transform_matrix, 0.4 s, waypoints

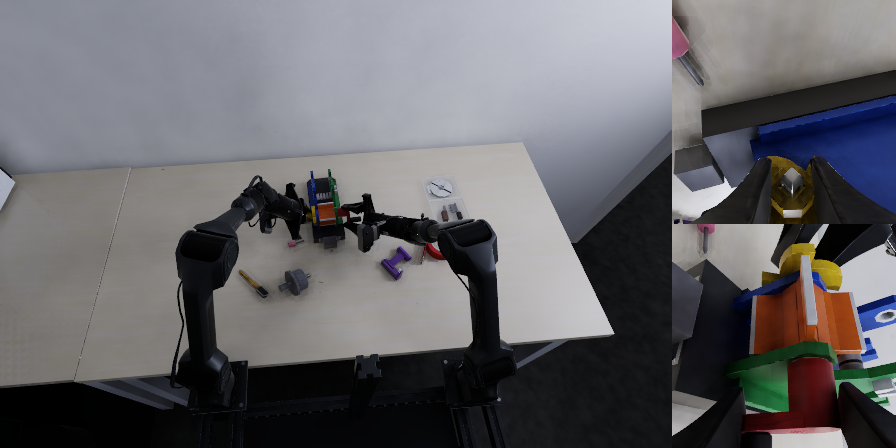R 450 -17 71, 48 81 -33, 49 7 87, 51. L 449 101 77, 28 -48 -83, 96 11 25, 22. Camera -173 20 1005, 54 0 -84, -2 -100 -1
right matrix: -0.729 0.491 0.476 0.450 0.578 0.070 0.813 -0.017 0.367 0.868 -0.335 0.071; gripper: 0.051
left matrix: 0.028 0.960 0.278 0.449 0.869 0.114 -0.482 0.101 -0.495 0.255 -0.831 0.077; gripper: 0.022

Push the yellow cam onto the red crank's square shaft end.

right matrix: -0.731 0.490 0.475 0.450 0.575 0.069 0.815 -0.017 0.367 0.869 -0.332 0.072; gripper: 0.010
left matrix: 0.024 0.959 0.283 0.450 0.871 0.119 -0.477 0.101 -0.491 0.258 -0.832 0.077; gripper: 0.035
